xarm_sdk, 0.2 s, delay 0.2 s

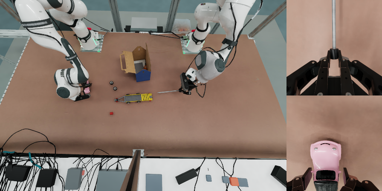R 455 -481 30, -48 -14 -87, 27 -96 0, 65. L 511 331 104, 2 -26 -96, -99 -12 1, 20. Camera 839 28 932, -32 0 -95, -2 100 1
right.set_servo_cartesian([455.3, -480.6, 30.5, 180.0, 30.1, 15.7])
right.set_gripper_position(624)
left.set_servo_cartesian([510.8, 331.0, 104.3, 179.3, -15.4, -83.1])
left.set_gripper_position(193)

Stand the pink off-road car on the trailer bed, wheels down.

right.set_servo_cartesian([455.2, -479.4, 30.5, 179.9, 30.1, 15.9])
right.set_gripper_position(558)
left.set_gripper_position(0)
